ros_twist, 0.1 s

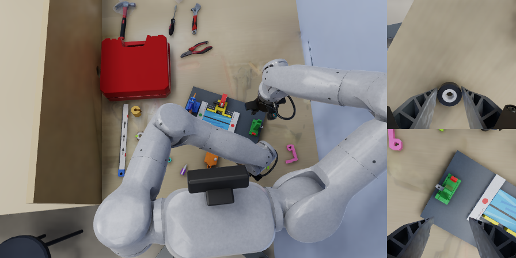R 339 -240 164, -4 -1 -100, -9 100 0, 41. L 157 -176 15, 0 0 -100, 83 56 0, 29. Camera 22 50 1057, 30 -3 -95, -10 -99 0

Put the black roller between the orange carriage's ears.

right_twist: {linear: {x: 0.000, y: 0.000, z: 0.000}, angular: {x: 0.00, y: 0.00, z: 0.00}}
right_gripper: {position: 0.045}
left_twist: {linear: {x: 0.000, y: 0.000, z: 0.000}, angular: {x: 0.01, y: -0.02, z: -0.01}}
left_gripper: {position: 0.000}
